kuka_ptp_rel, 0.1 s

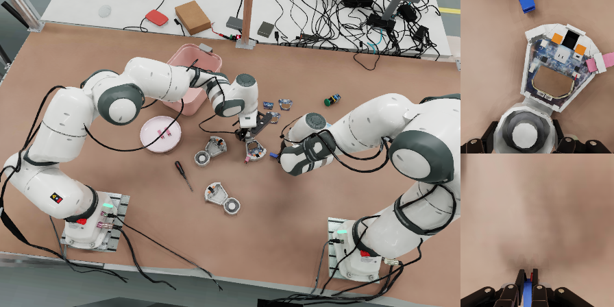R joints 37 13 9 -154 19 174 133, 313 -213 27, 4 15 -99, -96 29 0, 13. L joints -28 54 -30 -85 22 135 63, 412 -66 14, -8 -11 -99, -80 60 0, 66. Camera -184 -28 1122, 41 3 -91, 10 -99 2

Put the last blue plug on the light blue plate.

R: PTP_REL {A1 -1.75, A2 -1.50, A3 0.96, A4 -0.25, A5 0.37, A6 -1.67, A7 -4.12}
R: GRIP(0.0)
L: PTP_REL {A1 0.08, A2 0.09, A3 -0.09, A4 0.01, A5 0.10, A6 -0.05, A7 0.01}
L: GRIP(86.2)
